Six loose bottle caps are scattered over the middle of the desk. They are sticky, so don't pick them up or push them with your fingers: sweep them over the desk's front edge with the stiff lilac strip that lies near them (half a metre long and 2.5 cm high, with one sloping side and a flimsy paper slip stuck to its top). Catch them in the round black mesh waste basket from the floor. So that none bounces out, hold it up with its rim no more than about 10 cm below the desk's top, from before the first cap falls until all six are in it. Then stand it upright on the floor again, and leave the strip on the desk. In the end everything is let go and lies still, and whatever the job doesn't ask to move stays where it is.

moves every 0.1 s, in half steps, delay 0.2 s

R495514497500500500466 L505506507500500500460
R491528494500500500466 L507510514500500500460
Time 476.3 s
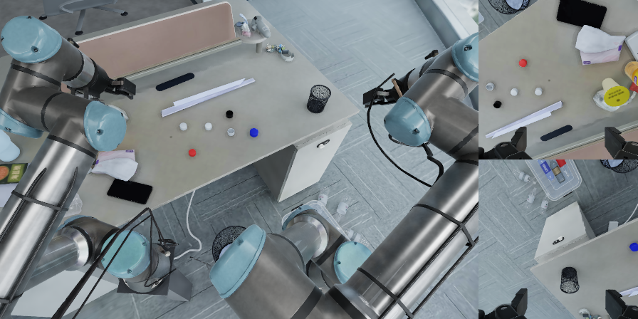C559 R597638373505587549400503505088 L414643384502588548400501502088

R483560486498500500466 L514520530500502500460
R474586480498502502490 L521530542
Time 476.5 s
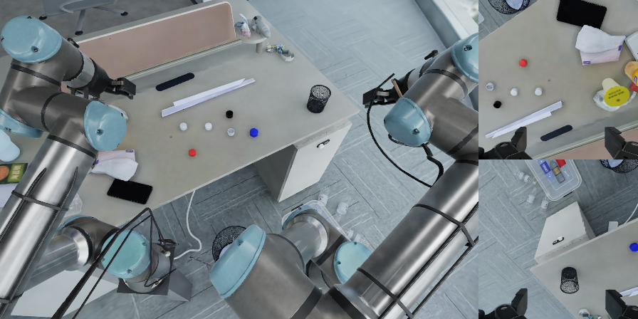C559 R597640373505587549400503505081 L415643384502588548400501502081

R462624471493502503478 L529542560498506502473
R453652465489504504493 L537554572495510503487
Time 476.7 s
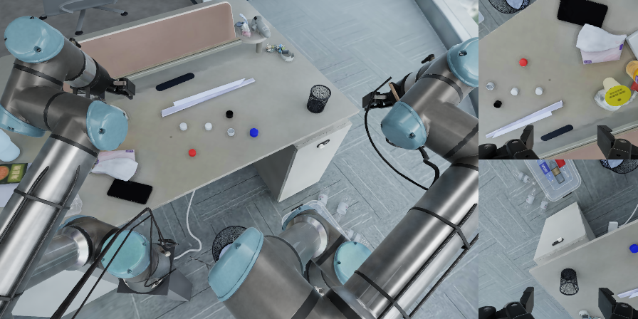C559 R595645372505587548400503505057 L416645386502588548400501502054

R444678458482508508500 L545566590490518506500
R439696453477510511500 L553576602488526508500
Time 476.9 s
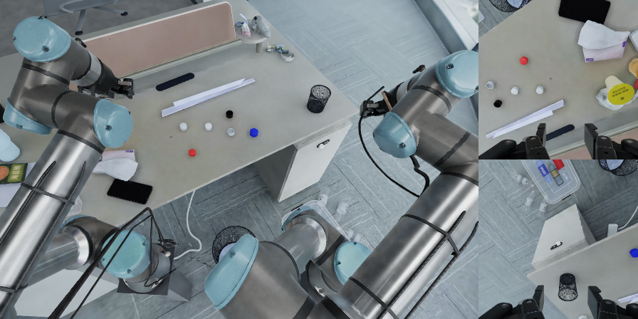C559 R594651370505588547400502506054 L417647389502588547400501503048

R435708450470512514500 L558584614486534509500
R434712448466514515500 L561586621483542511500
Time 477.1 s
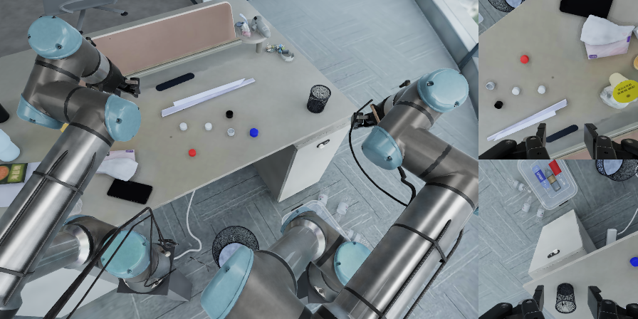C559 R590662368504590544400501507053 L420651395503589545400500507047

R432716446463516516500 L562590625481546512500
R430716445462516516500 L563592627480550514500
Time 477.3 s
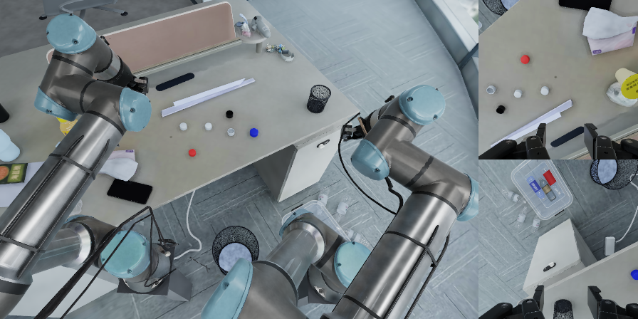C559 R586674365502593538401498510053 L424656402505591542401498515047

R430718445459518517500 L563594629478550514500
R430718445459518517500 L565594630478550514500
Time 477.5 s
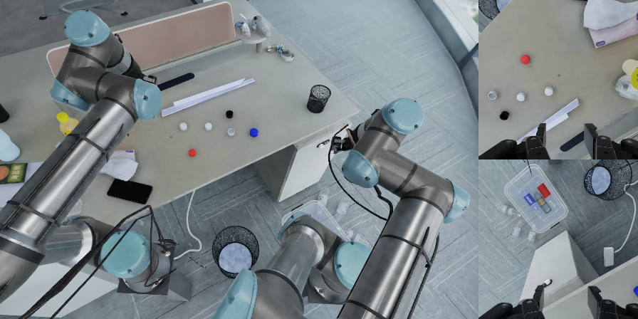C559 R581691361499596528401495515053 L429663411506593536404496527047

R431718443459518517500 L565594630478550514500
R431716443459516517500 L565594630478550514500
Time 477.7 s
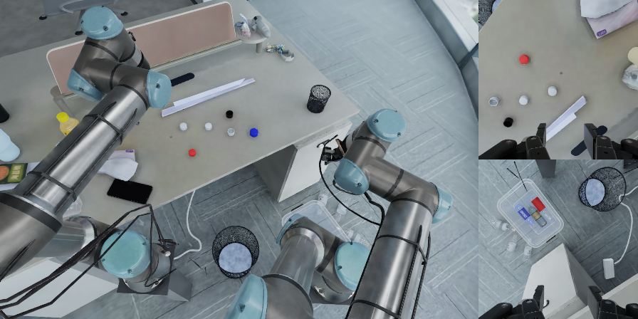C559 R577704358497598520402493519053 L433668419507595531408494538047

R429716443459516517500 L563596629478552514500
R429716443459516517500 L563596629478552514500
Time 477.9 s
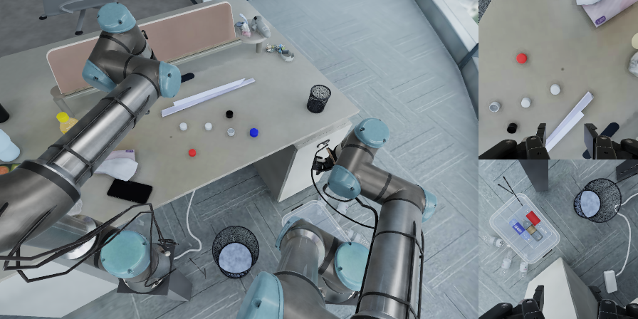C559 R573717355493599512403491523053 L437674427507596526412494547047

R429716441459516517500 L563598627478552514500
R429716441459516517500 L564600625478552514500
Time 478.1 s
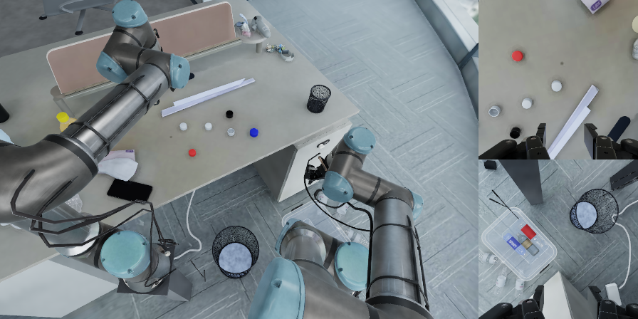C559 R570727353491599506404490526053 L439678433507597522417494555047

R429714441457518517500 L562602623478552514500
R429714441457518517500 L562604623478552514500
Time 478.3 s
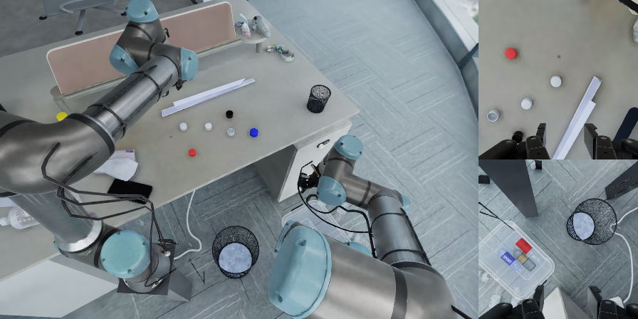C559 R565743349486599496406488531053 L444685442506599516425494566047

R427714440459518517500 L561608621478550514500
R427714440459518517500 L559610618479546512500
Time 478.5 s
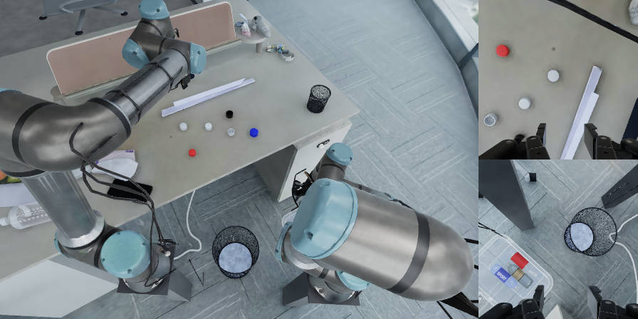C559 R562753346483598489407488535053 L447690448505599512431495572047

R427714440459516517500 L557610611481540510500
R427716440461516518500 L552608606486532509500
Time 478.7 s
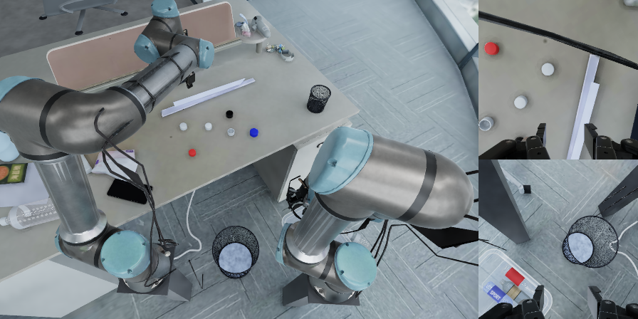C559 R557766343479596482409488539053 L451696455504600507439496579047

R429716443464514514500 L548604595490524506500
R429718443468514513500 L544600586493516505500
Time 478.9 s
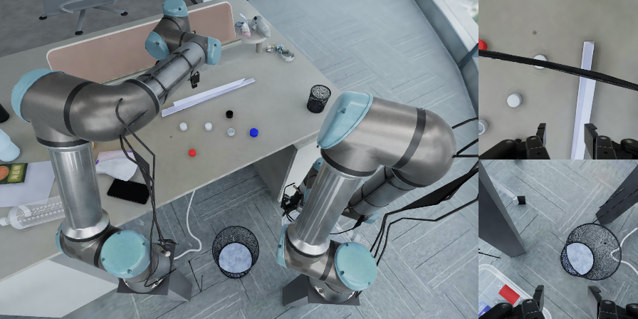C559 R552782339474593473411488545053 L455704463502600503447499585047

R429718443475510511500 L538592574495510503500
R429718443480508508500 L534586567498506502500
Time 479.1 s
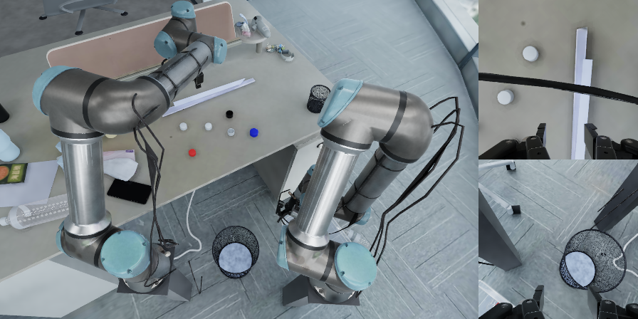C559 R548795336470590467413489548053 L457710469501600501450499587047

R430716445487506505500 L528578556
R432712446493504505500 L524572549
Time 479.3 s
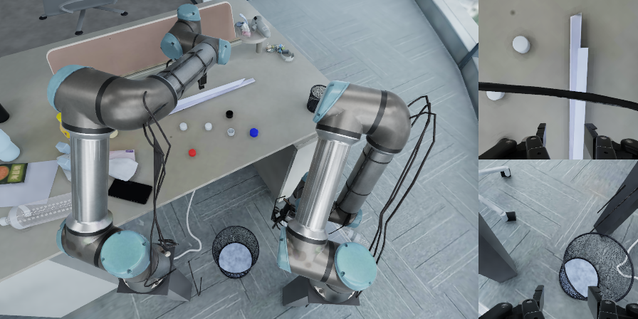C559 R545805334468588464414489550053 L459714472500600500451500587047

R438698449 L520562539
R441686452 L515554532
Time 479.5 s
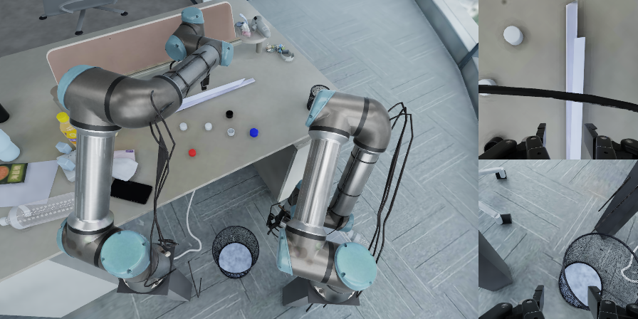C559 R541818331467586462415490551053 L461719475500600500451500587047

R448664457 L511542525
R453646463 L508534518
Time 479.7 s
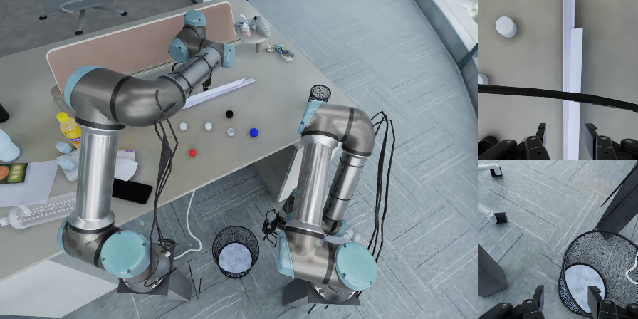C559 R537830328466586462415489551053 L462722477500600500452500587047

R462622469 L506522512
R467604474 L505514507
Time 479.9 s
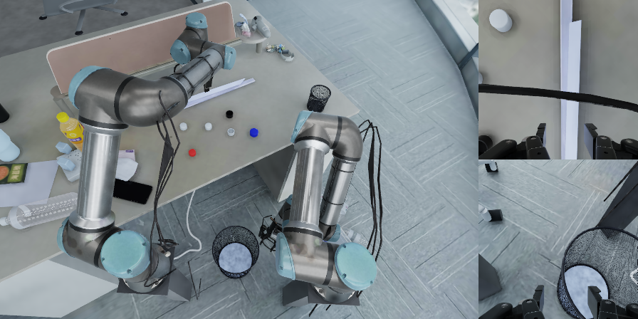C559 R534839325466586462415489552053 L462725479500600500452500587047

R476580480 L503508505
R481562485 L502506502
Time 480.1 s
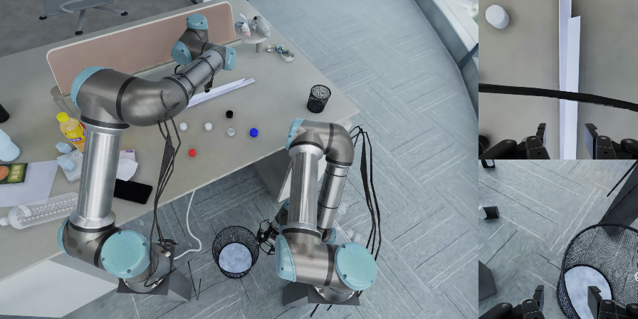C559 R532846323466586462415489552053 L463726479500600500452500587047

R488540491 L502504502
R493524494
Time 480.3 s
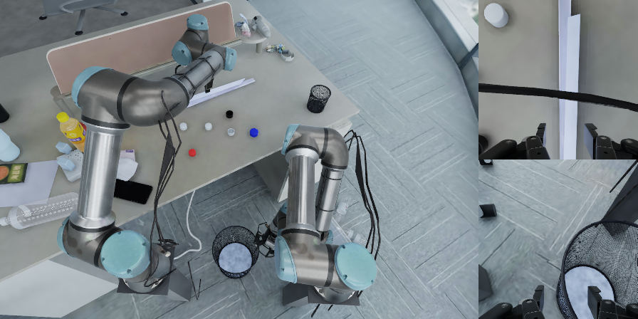C559 R530852322466586462415489552053 L463726480500600500452500588047

R497514497
R498508498
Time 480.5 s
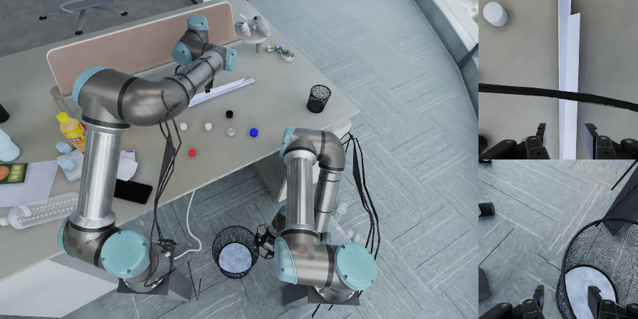C559 R530853322466586462415489552053 L463726480500600500452500588047

R498504500
hold
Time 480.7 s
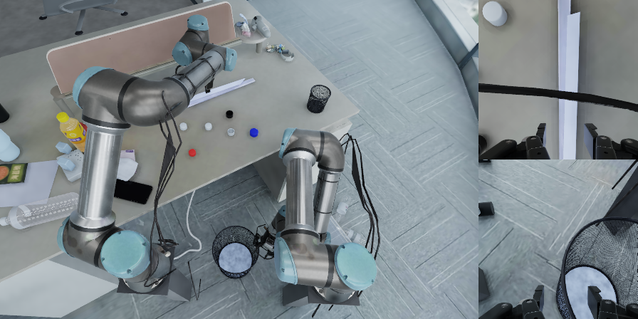C559 R529854322466586462415489552053 L463727480500600500452500588047

hold
hold
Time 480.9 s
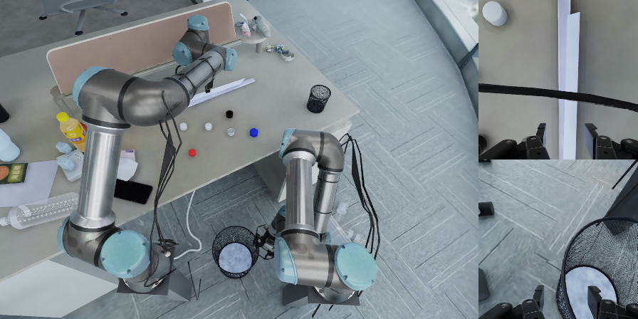C559 R529854322466586462415489552053 L463727480500600500452500588047

hold
R495512495 L498510500
R490522491 L496524499
R480542481500498498500 L496544499
R473558475 L494566499
R471564473 L494572499
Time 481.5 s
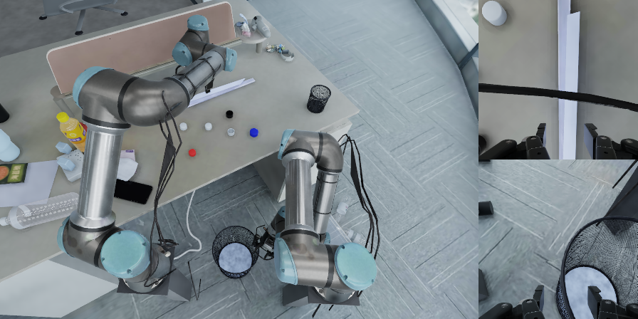C559 R528857321466586462415489551053 L463729480500600500452500588047

R472564471 L494572499
R477554476 L496562499
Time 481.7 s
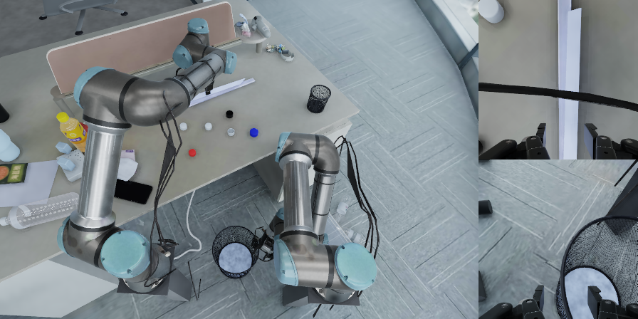C559 R527860319467586462415490551053 L463732480500600500452500588047

R482542480 L496550499
R489528487 L498534500
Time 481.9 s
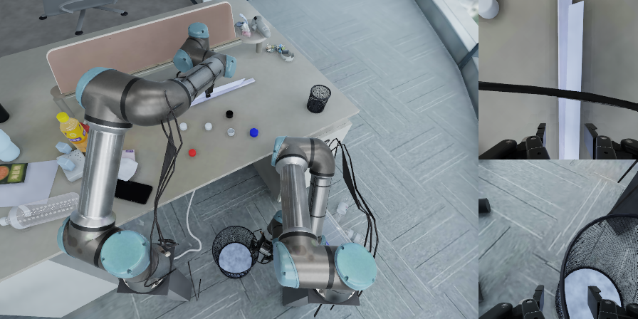C559 R525864317467586462414490551053 L462736480500600500452500588047

R494516492 L498522500
R497508495 L498514500
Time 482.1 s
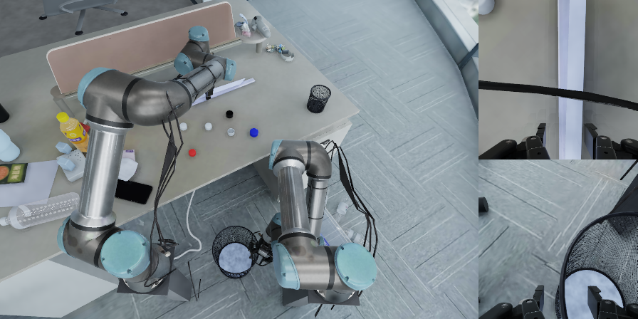C559 R524866316467586462414490551053 L462739480500600500452500588047

R498504498 L498508500
L498506500
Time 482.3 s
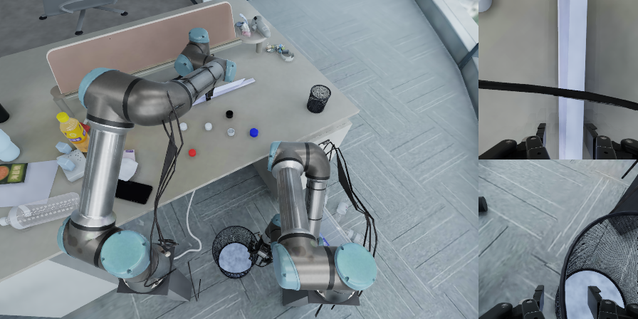C559 R524867316467586462414490551053 L462739480500600500452500588047

L498504500
hold
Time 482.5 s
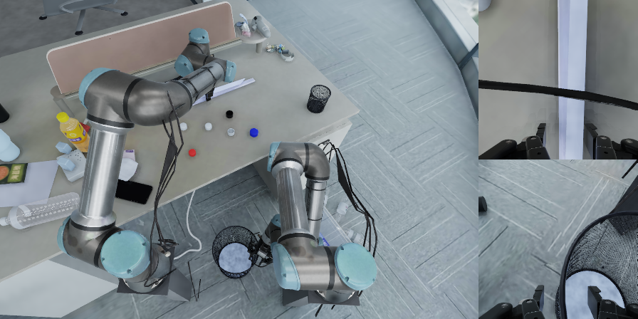C559 R524867316467586462414490551053 L462740480500600500452500588047

hold
hold
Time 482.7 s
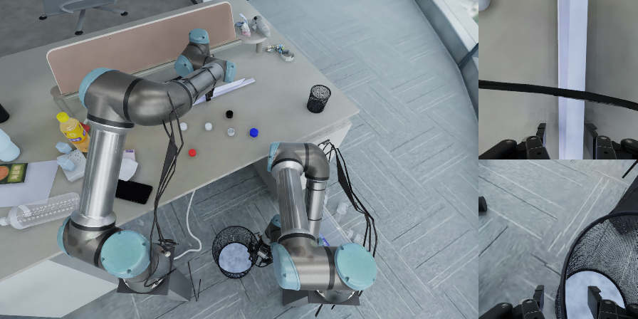C559 R524867316467586462414490551053 L462740480500600500452500588047

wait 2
R500500500498500500460 L500500500498500502460
R500498500498500500460 L500498500498500502460
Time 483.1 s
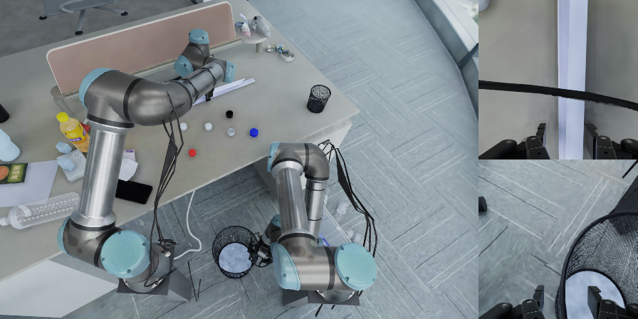C559 R524867316467586462414490551053 L462740480500600500452500588047

R500498500498500500460 L500498500498500502460
hold
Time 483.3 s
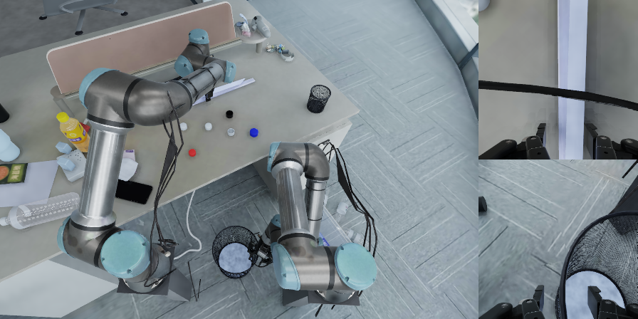C559 R524867316467586461414490551047 L462740480500600500452500588040

R502498502500500500460 L502498500500500500467
R502498502500500500475 L502498500500500500481
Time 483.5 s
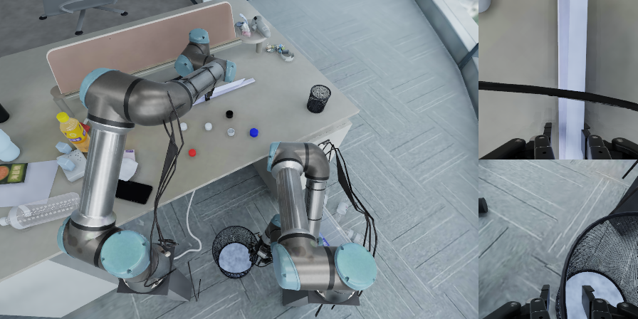C559 R523867316467586461414490551026 L462740480500600499452501588019

R500498502502500500487 L502498500502500500491
R500498500502500500487 L502498500502500500491
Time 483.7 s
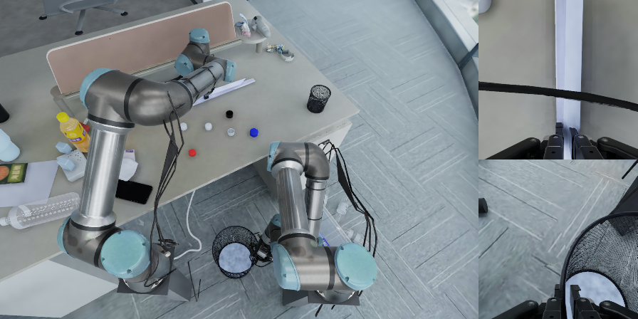C559 R524867316467586461414490551011 L462740480500600499452501588010

R500486500502500500492 L496496491502500500491
R500474498500500500492 L490492481
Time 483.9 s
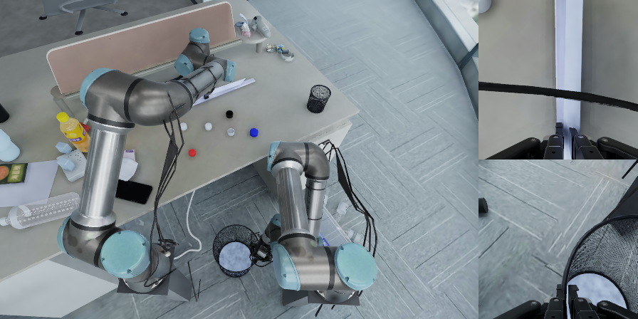C559 R524867316467586461414490551008 L462740480499600499452500588010

R498444502500500500492 L477488456500502500491
R497416505 L465482437500506500491
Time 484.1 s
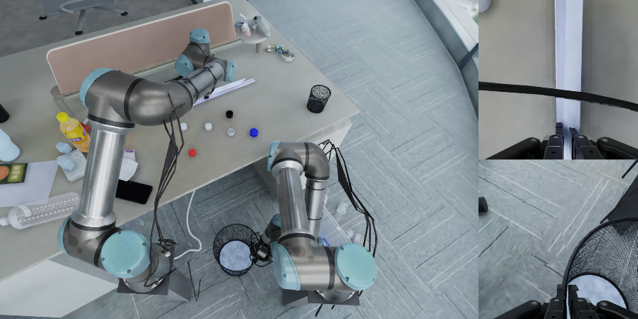C559 R524866316467586462414490551008 L462740479499600500452500588010

R491376523 L453482411500510500491
R485346538500502500492 L441484392500514500491
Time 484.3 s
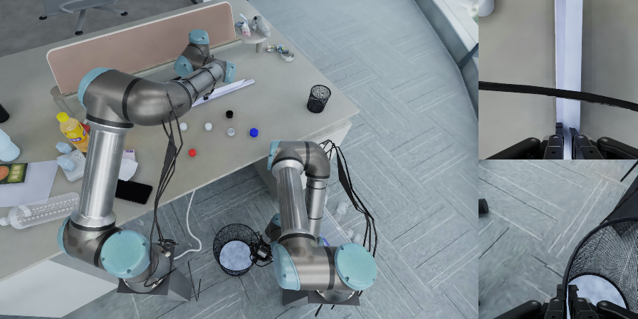C559 R524862316467586462414490551008 L461739476499600499452500588010

R476320560500506502492 L438490387500514500491
R471302573498510502492 L439496388500514500491
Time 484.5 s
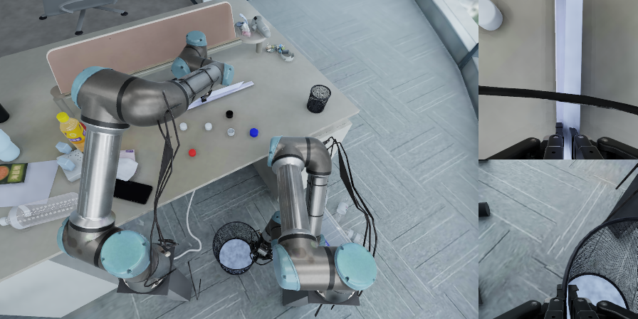C559 R523852319467586462415490551008 L457738469499600499455500589010

R467290583498512502492 L445498399500512500491
R464284586498514502492 L452500413500510500491
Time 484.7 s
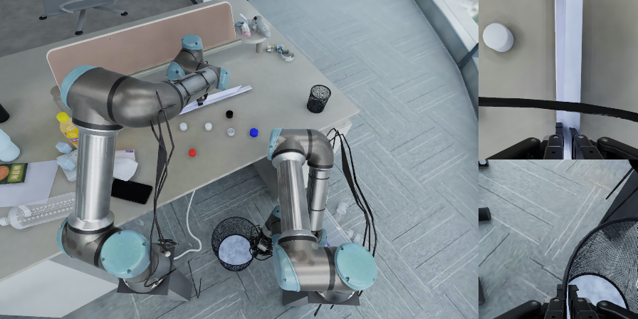C559 R521841324466586462415490552008 L453738462499600499457500591010

R464280586500516500492 L462500432500508500491
R464278584500516500492 L471500448
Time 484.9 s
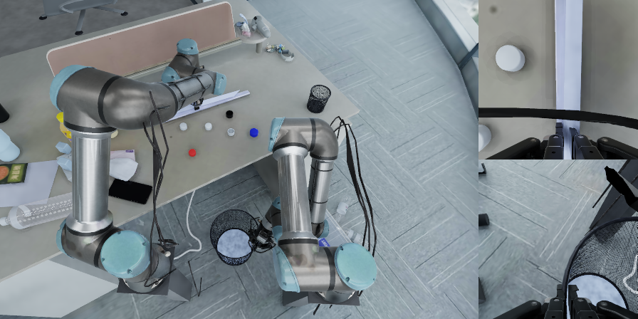C559 R519828329465586463417490555008 L451738457499600499460500591010

R465278580500516500492 L481498467
R466278576500516500492 L488498481
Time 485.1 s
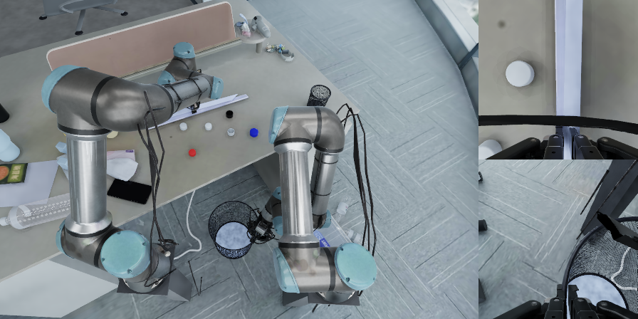C559 R518818334464586464418490557008 L449738454499600499461500592010

R469290571500514502492 L492496490
R471302565500514502492 L495496495
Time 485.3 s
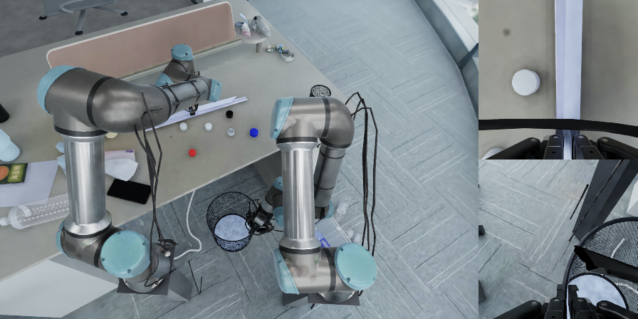C559 R516804339463586465420490560008 L448739452499600499461500592010

R475324556498512502492 L497496497
R476342550498510500492 L498498500
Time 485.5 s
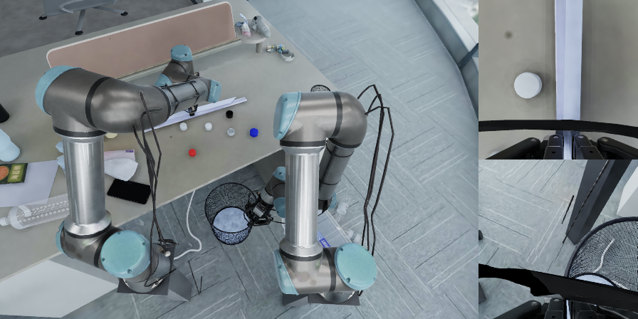C559 R514792343462586467422490562008 L448738452499600499461500592010

R480368543498506500492
R483386537
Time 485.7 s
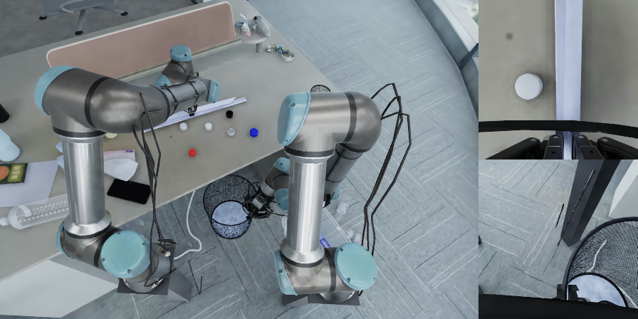C559 R513781347461586467424490564008 L448738451499600499461500592010

R487414528
R491434523
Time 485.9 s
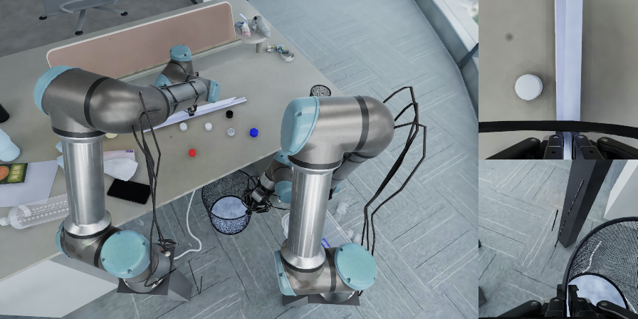C559 R511772350461586467425490565008 L447738451499600499461500592010

R493456515
R494474509
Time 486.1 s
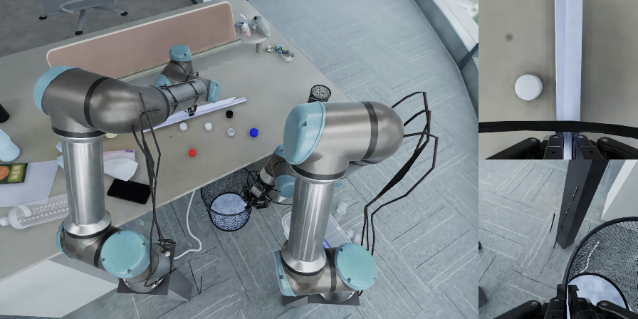C559 R511768351461586467425490565008 L447738451499600499461500592010

R497486505
R497492503
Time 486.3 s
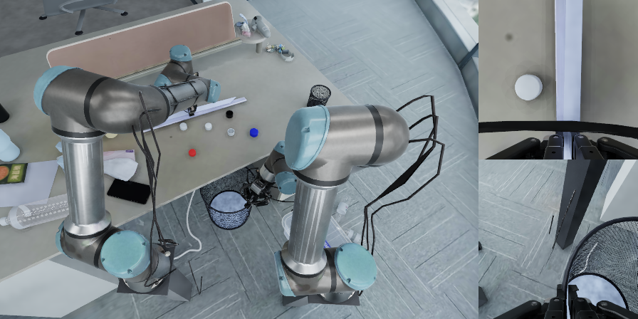C559 R511766352461586467425490565008 L447738451499600499461500592010

R498496502
hold
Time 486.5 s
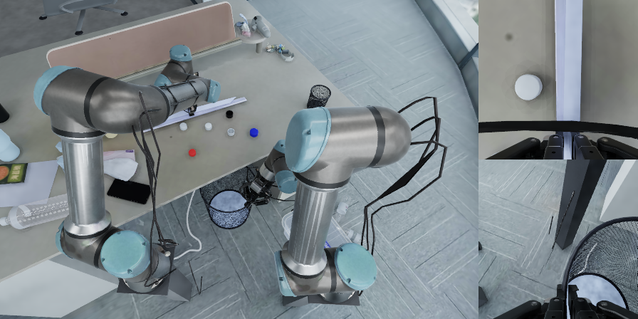C559 R511765352461586467425490565008 L447738452499600499461500592010

hold
hold
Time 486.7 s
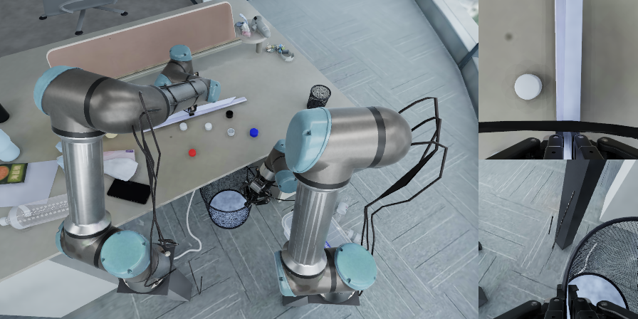C559 R511765352460586467425490565008 L448738452499600500461500592010

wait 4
L505500487500498498491
L510500474
L520500447501496496491
L531496429503494497491
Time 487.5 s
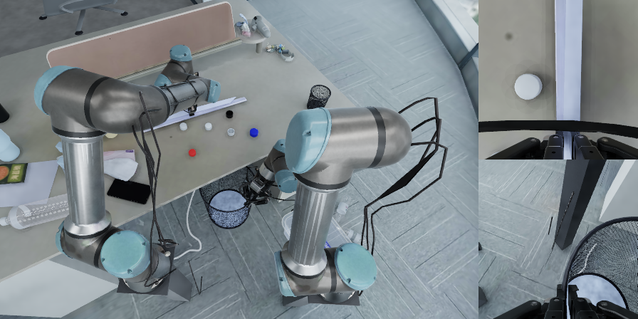C559 R510765352460586467425490565008 L448739451499600499461501592010

R498500498 L540494407502490498491
R499500496 L547496392502486498491
